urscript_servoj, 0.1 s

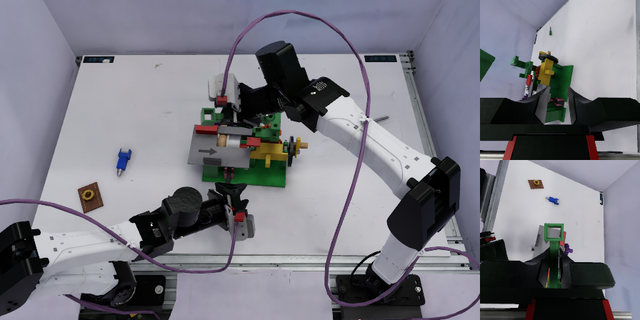R joints 40 98 96 -34 -35 -46, 321 57 288, 13 86 -49, 95 4 32, 16. L joints -61 63 20 26 2 49, 195 11 154, 43 -85 -29, -70 -12 -70, 37. Camera -155 3 955, 48 2 -88, 0 -100 -2
servoj([0.6895, 1.7080, 1.6715, -0.5956, -0.6161, -0.8042]) # right
rq_move(206) # right
servoj([-1.0596, 1.0986, 0.3562, 0.4502, 0.0337, 0.8554]) # left
rq_move(141) # left

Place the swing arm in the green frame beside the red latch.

servoj([0.7033, 1.8083, 1.7633, -0.7764, -0.5549, -0.6757]) # right
rq_move(255) # right
servoj([-1.0590, 1.0986, 0.3580, 0.4490, 0.0325, 0.8395]) # left
